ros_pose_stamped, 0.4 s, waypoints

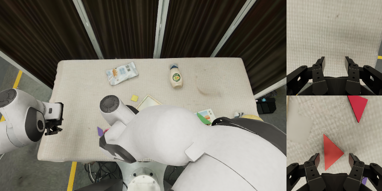R 370 108 40, 0 1 -100, -93 38 1, 61. L 361 400 111, 0 0 -100, -99 -11 0, 42. Camera 183 -17 866, 40 2 -92, 1 -100 -1
right_pose: {position: {x: 0.3704, y: 0.1082, z: 0.0396}, orientation: {x: -0.558, y: 0.830, z: 0.005, w: 0.001}}
right_gripper: {position: 0.0612}
left_pose: {position: {x: 0.3609, y: 0.4003, z: 0.1108}, orientation: {x: 0.746, y: -0.666, z: 0.000, w: 0.001}}
left_gripper: {position: 0.0422}

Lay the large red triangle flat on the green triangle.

right_pose: {position: {x: 0.3712, y: 0.1090, z: 0.0178}, orientation: {x: -0.562, y: 0.827, z: -0.001, w: -0.002}}
right_gripper: {position: 0.0609}
left_pose: {position: {x: 0.3606, y: 0.4003, z: 0.1108}, orientation: {x: 0.746, y: -0.666, z: 0.001, w: 0.001}}
left_gripper: {position: 0.0419}
